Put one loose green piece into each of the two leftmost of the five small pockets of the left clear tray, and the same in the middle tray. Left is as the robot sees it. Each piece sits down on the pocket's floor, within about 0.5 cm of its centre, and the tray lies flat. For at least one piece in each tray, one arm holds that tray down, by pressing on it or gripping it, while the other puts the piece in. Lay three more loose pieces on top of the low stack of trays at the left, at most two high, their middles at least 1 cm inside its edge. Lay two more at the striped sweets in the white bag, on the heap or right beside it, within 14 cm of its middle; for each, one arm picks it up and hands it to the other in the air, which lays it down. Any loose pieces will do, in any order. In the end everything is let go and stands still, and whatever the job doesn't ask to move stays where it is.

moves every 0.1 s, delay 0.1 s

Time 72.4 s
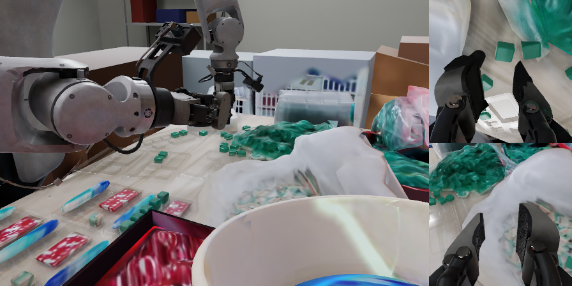C520 R504540399574517565566502425030e381515340 L506581509501600501535500406024e481442519

L499507497500506500500
L499507498500507500500
L499506498500507501500
L499506498500507501500
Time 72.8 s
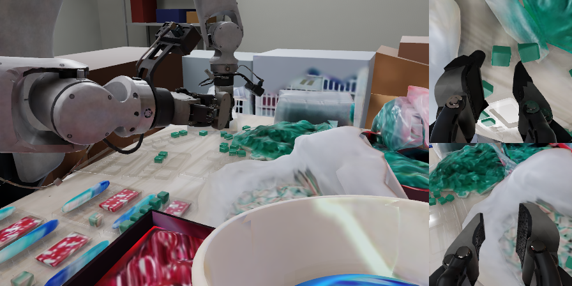C520 R504540399574517565566502425030e381515340 L506583508502600500526500403024e482444518

L500506499500507500500
L498505500500504500500
L498502501
hold
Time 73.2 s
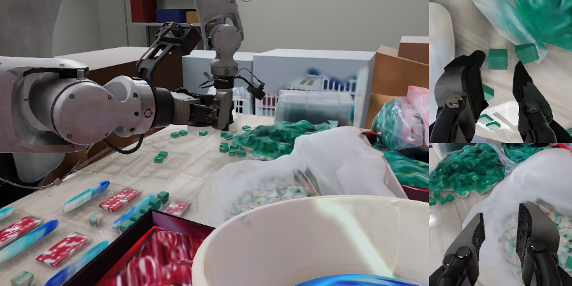C520 R504540399574517565566502425030e381515340 L506585507501600500519500402024e483445516

hold
L500503501501502500500
L501506502501503500500
L500508502
L499508501
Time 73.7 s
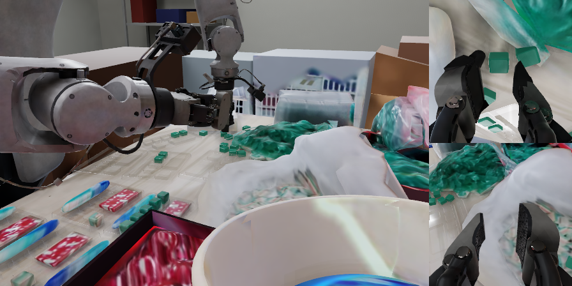C520 R504540399574517565566502425030e381515340 L507587508502600501517501401024e483446515

L499508500
L500505499
L500502500
hold
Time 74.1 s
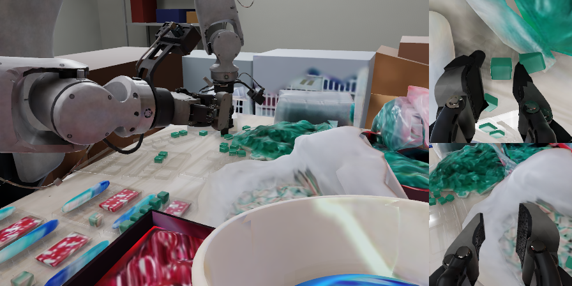C520 R504540399574517565566502425030e381515340 L506588508501600501516501401024e483448515

hold
hold
L500501499500500500476
L500501499500500500476
L500500500500500500483
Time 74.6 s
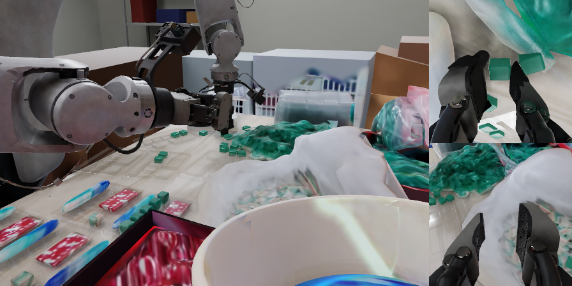C520 R504540399574517565566502425030e381515340 L507589508501600501516501401017e483448515

L500500500500500500483
L500500500500500500483
R497499505501499498500 L499493500
R494497510502498497500 L499485500
R489497516503496496500 L500472499496503500490
R487495521503495495500 L501464497492505499490
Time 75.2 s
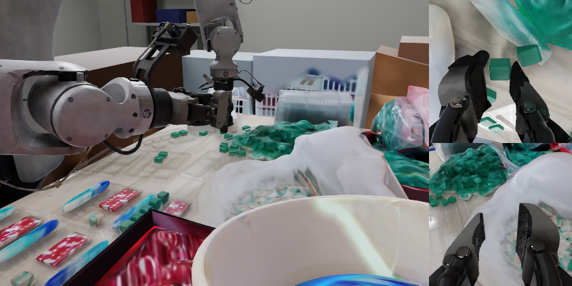C520 R502539402573512567568500426030e380515340 L506583507501600498514498401017e482444517

R491496515502497497500 L501475499494503499490
R492496514502498497500 L498476495495503499490
R490495515502497496500 L494470490494504500490
R488495518503497497500 L496465488494504499490
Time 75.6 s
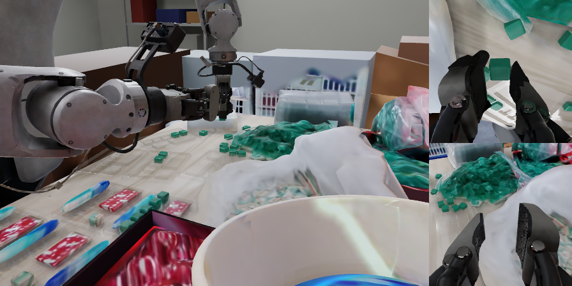C520 R498537408571507570571498429030e379516341 L505572505501599489509489401017e479434521

R489495518503497497500 L495467485494504499490
R489494518503496496500 L492468482493504499490
R489495517503496496500 L492470481493504499490e485479513
R489495517502497496500 L491471480493504499490
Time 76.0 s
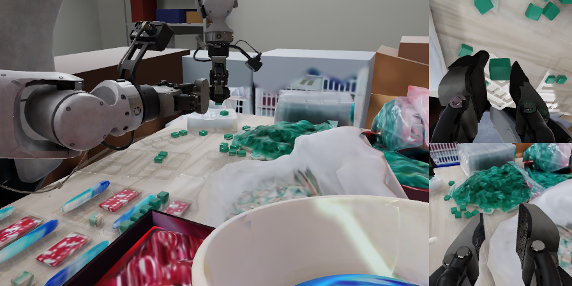C520 R494536414568501574574497432030e378517343 L502560498502598480503480402017e474424525

R488495518502497496500 L490471478493504499490
R489494518503497496500 L490472479494504499490
R489494517503497496500 L490472479494505499490
R489494518503497496500 L490471478493505499490
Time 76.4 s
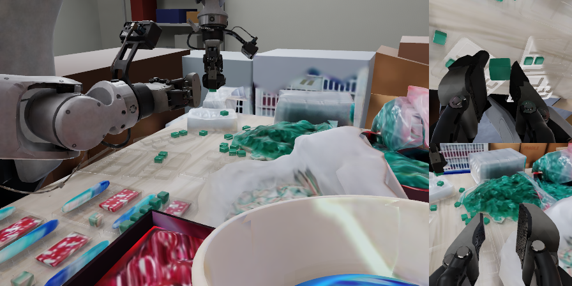C520 R490534420564495576576494435030e377519344 L498549489502596471497471404017e468417528

R489495517503497496500 L490472478493504499490
R490495517503497496500 L490472479493504499490
R490495517503497496500 L489472478493505499490
R490495517502497497500 L490473479494505499490
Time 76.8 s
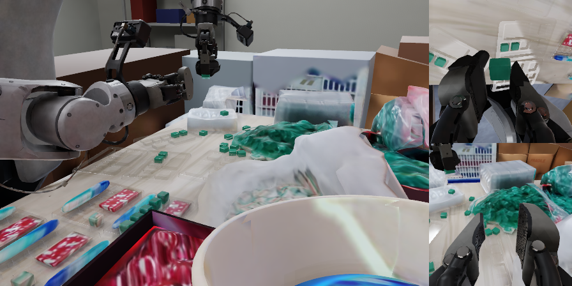C520 R486532426561489578578492438030e377520346 L494540481501593463492463407017e463412530

R490495517502497497500 L490472478494504499490e484491511
R490493518503497496500e499507511 L490471477493504499490e483492513
R491493518503497496500e499507511 L490472477493505499490
R493493517504496495500 L490473477492505499490
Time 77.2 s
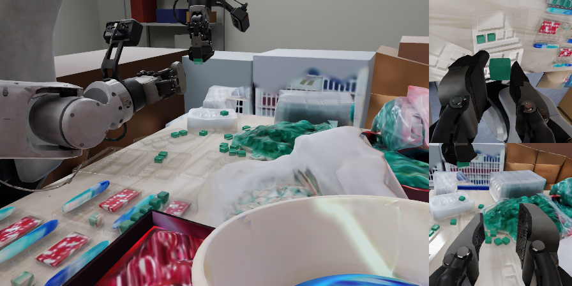C520 R482530433557484581580490441030e377521348 L490529473499589455486456412017e457408534

R494493517503496495500 L489473475491506499490
R496496512502497497500 L492482483494504499490
R498495511503497496500 L494487485493504499490
R499495512503497495500 L492487481491505499490
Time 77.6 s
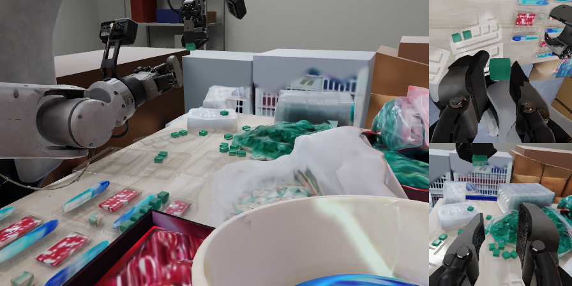C520 R480528439551477583583487445030e379523352 L486520464497584445479446419017e453407537

R500494512503496494500 L492491480490507499490
R501494510503495494500 L493496482490507499490
R503496508503495494500 L495503487491506499490
R503496507504496494500 L496505489491506499490
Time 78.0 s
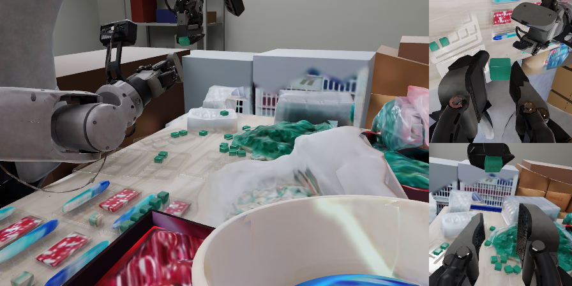C520 R480526442544470585584482449030e383524354 L484518457493576435472436428017e455410539

R503497506504496494500 L497505492491506500490
R502498506503496494500 L498505493491506500490
R502498505503496494500 L499505495490506499490
R502497504503495494500 L499504496490506499490
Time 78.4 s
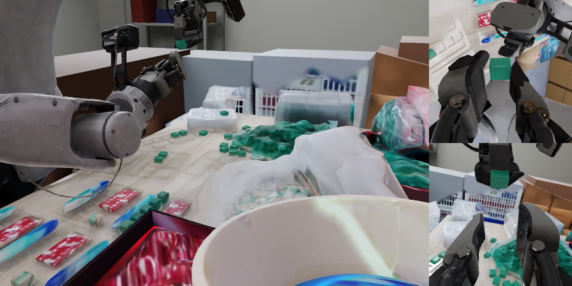C520 R480525444536462585586477453030e389525357 L482519453487567427465428441017e459417541

R502498504503495495500 L499504496491505499490
R502498503503496494500 L499504496491506499490
R502498504502497496500 L498504496491506499490
R503498504 L499504497491506499490
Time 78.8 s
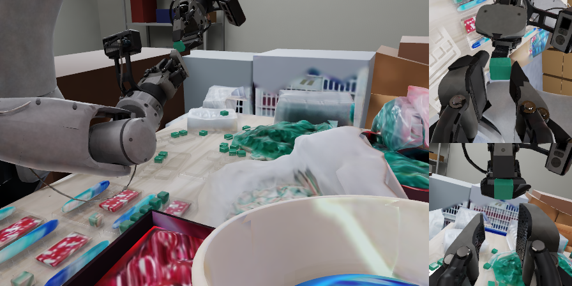C520 R480525446527456586586472458030e395525359 L481520451480555419458420457017e463424543

R501498503 L499502498495503500490
L501502500e501508504
Le499505504
hold
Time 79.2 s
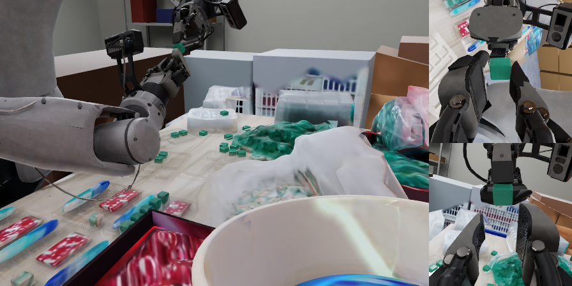C520 R481525446527456586587472458030e396524360 L481521450478551417457418461017e464427543

hold
R502497503
R503494506
R503493507
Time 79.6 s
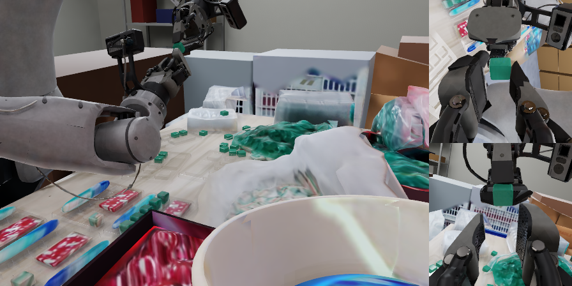C520 R481524447527456586587472459030e396525360 L481521450478551417457418461017e464428544

R503492506
R503493505
R503494504
R502495503
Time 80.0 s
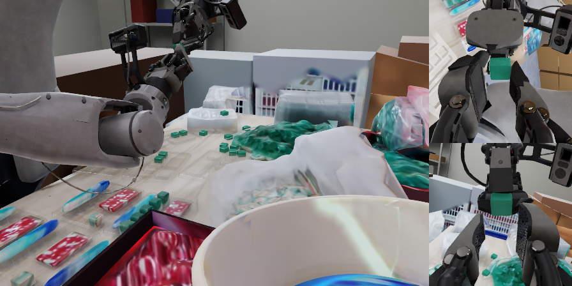C520 R482522449527456586587472459030e397525361 L481521450478551417457418461017e464428544

R502495503
R502495504
R502495504
R502496502
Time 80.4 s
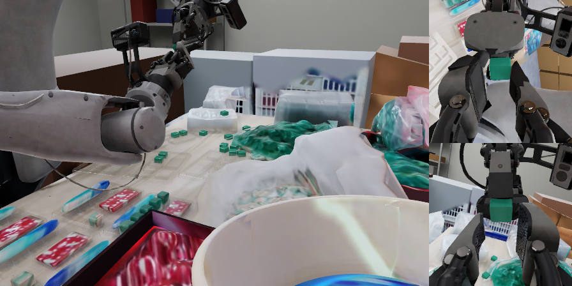C520 R482521451527456586587472459030e398525362 L481521450478551417457418461017e464428544

R501497500
R501497499
R501498499
hold
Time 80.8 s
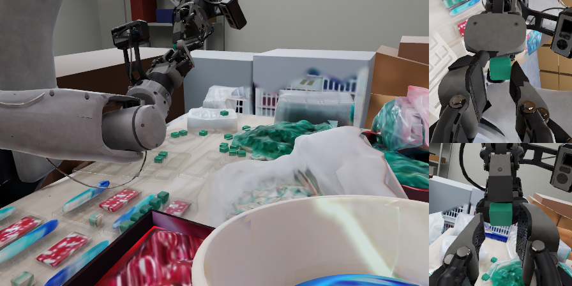C520 R483521451527456586587472459030e398525363 L481521450478551417457418461017e464428544

hold
R500499500500501501469
R500499500500501501469
R500500499500500500481
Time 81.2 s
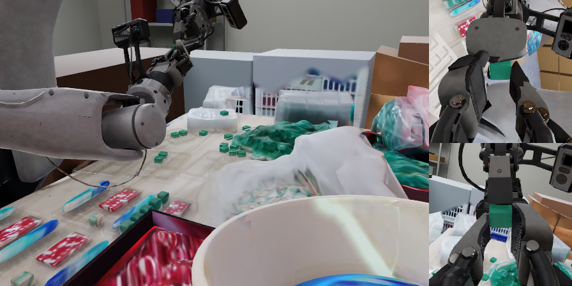C520 R483520452527456586587472458019e398525362 L481521450479551417457419461017e464428544

R500500499500500500482
R500500500500500500482
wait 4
L500501500500500500514
L500501500500500500512
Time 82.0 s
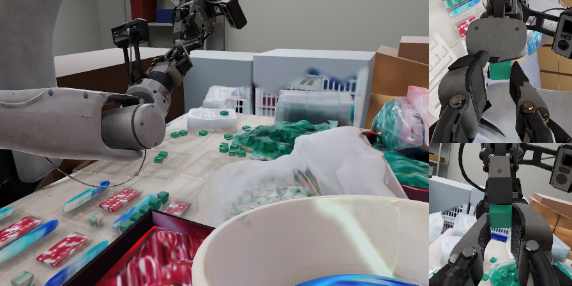C520 R483520451527456586587472458018e397525362 L481521450478551417457418461018e464428544

L500501500500500500510
hold
hold
hold
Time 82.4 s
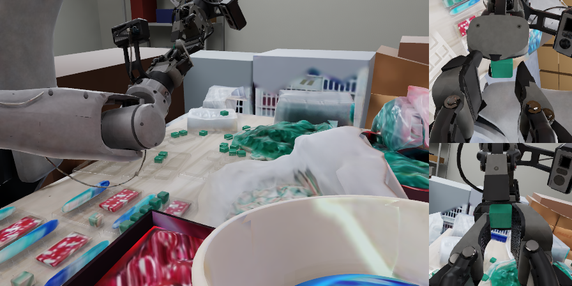C520 R483520451527456585587472458018e397525362 L481521450478551417457418461028e464427545

hold
R499504493 L503495507
R497508487 L504491514
R505513477498504504490 L511495524503500498500
R513515472495507509490 L516500530506501497500
R511510478496505507490 L514501523505501497500e491501510
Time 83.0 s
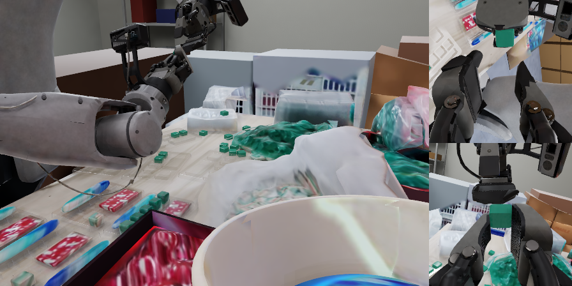C520 R485525444534461585586476455018e395524359 L484520459478555420455421458028e461427547

R512508479497504506490 L514508520504501498500e496507508
R517509477497505507490 L515515523504501498500
R520511472496506507490 L518521527506501498500
R512507481497504504490 L511514518504500499500
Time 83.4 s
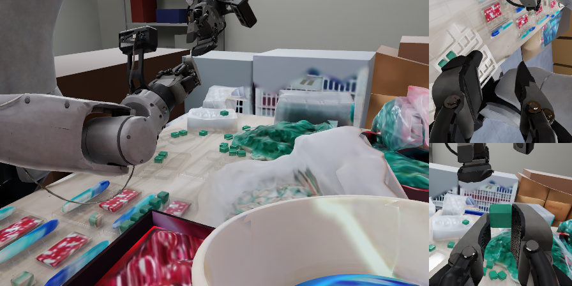C520 R490528436541467585585481451018e393523356 L489524467478560423452425455028e460428549

R514507481497504505490 L511516517504500498500e502509503
R518509477497505506490 L513520520505501498500e504512503
R522509472496506507490 L517524525506501498500
R515507481497504505490 L511515516503501499500
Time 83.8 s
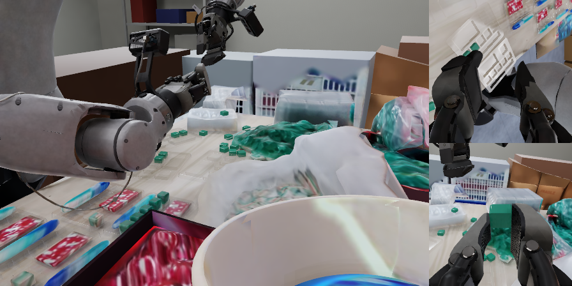C520 R497532427550476583583487446018e393522353 L496532476479566428449430450028e462432549

R515506481497504504490 L510516516504501499500
R518510477496505506490 L513520520505501498500
R522511471496506507490 L517524525506501498500e506515500
R515506481498504505490 L511516517504501499500e502514504
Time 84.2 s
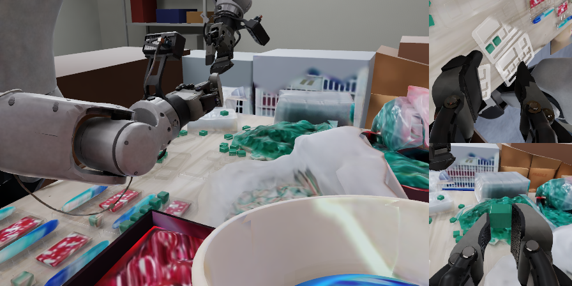C520 R502535419556483581581490442018e393521351 L500538482479570432447434447028e465435547

R515507481497504505490 L511515516504500498500
R518510477496505506490 L514519520505501498500
R522511471496506507490 L516523525505501498500
R515507481498504504490 L511516517504500499500
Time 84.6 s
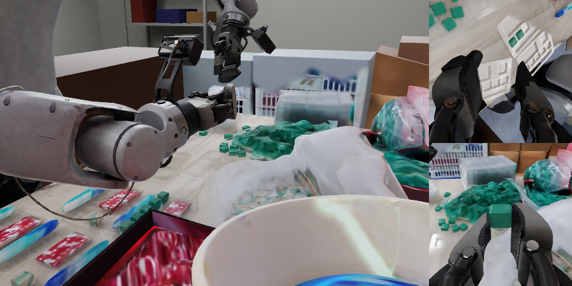C520 R509538411562491578578494437018e395520350 L505546490481575437444439444028e467440547

R515509483497504504490 L510517517504500499500e503514501
R517515480496505506490 L514520520505501498500e505517499
R521516476496506507490 L516524525506501498500
R514510484498504505490e509494496 L510516516504501499500
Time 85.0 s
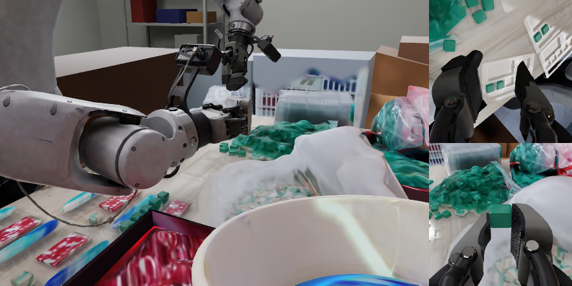C520 R516545402568502573573497432018e398518349 L511554500482580443442445441028e470445545

R513513487498504505490e510495497 L511516516504501498500
R514522486496504506490 L514520520505501498500
R516527482496506508490 L516524525506501498500
R511516490498504505490 L510516516504501499500e504515496
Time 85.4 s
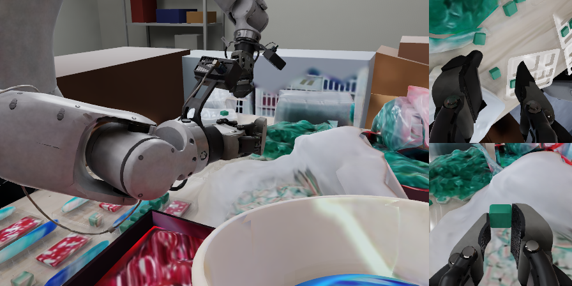C520 R521551396572509569569499428018e401517349 L516560506483583448439449439028e473450542

R509518493497504506490 L510517516505501498500e503515496
R511526492496506508490 L514521520506501497500
R509523494497505507490 L511518518506501498500
R507521496496506508490 L508518514506501498500
